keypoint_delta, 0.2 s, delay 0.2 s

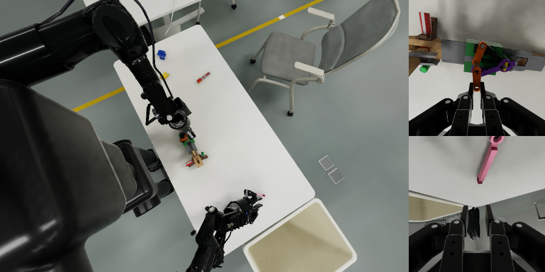R 241 764 -115, 77 62 12, -3 -16 99, 25. L -65 729 195, 22 98 -3, -57 15 81, 12. Camera 846, 0 97 23, 100 0 0

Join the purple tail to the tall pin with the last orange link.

R500500500500501495500499504 L501506498507498491494502511
